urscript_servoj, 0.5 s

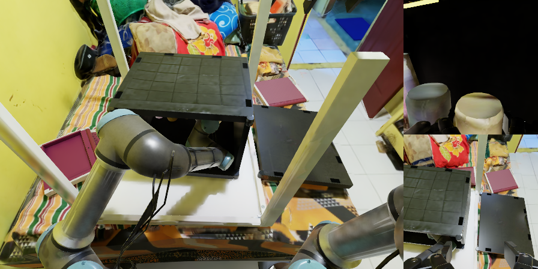R joints -48 -89 -25 -136 72 -142, 389 -240 751, 45 -1 -89, 2 -100 2, 73. L joints 48 -41 87 -187 -30 -213, 806 61 154, 87 37 -32, 38 -92 -3, 60. Camera -27 -7 907, 62 -1 -79, -1 -100 1
servoj([-0.8317, -1.5499, -0.4324, -2.3770, 1.2624, -2.4783]) # right
rq_move(44) # right
servoj([0.8315, -0.7108, 1.5235, -3.2718, -0.5278, -3.7215]) # left
rq_move(80) # left

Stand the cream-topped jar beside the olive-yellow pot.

servoj([0.8325, -0.6978, 1.5204, -3.2829, -0.5291, -3.7193]) # left
rq_move(196) # left
